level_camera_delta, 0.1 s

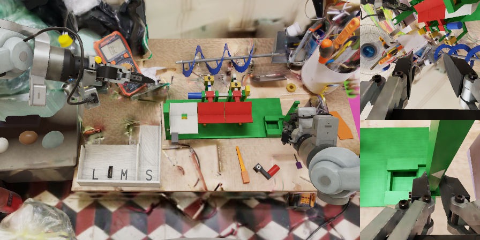R 299 800 384, 0 71 70, 100 -1 1, 12. L -81 613 402, 87 49 12, -47 72 50, 35. Camera 844, -1 90 44, 100 1 0

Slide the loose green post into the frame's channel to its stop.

R497500500500500500488 L500500500500500500501
